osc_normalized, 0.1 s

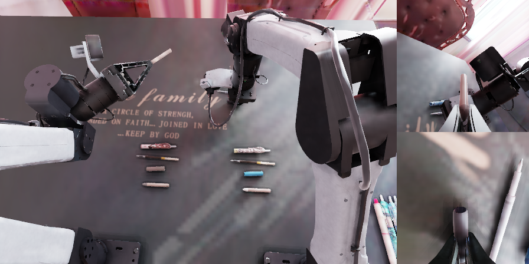R 410 -82 13, 0 0 -100, 100 -2 0, 9. L 383 139 177, 71 -71 -2, -46 -48 75, 9. Camera 59 -11 557, 41 6 -91, 7 -100 -3

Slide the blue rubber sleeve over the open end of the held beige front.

[-0.026, -0.019, 0.049, 0.036, -0.093, 0.018, 0.88, 0.000, 0.000, 0.000, 0.000, 0.000, 0.000, 1.00]
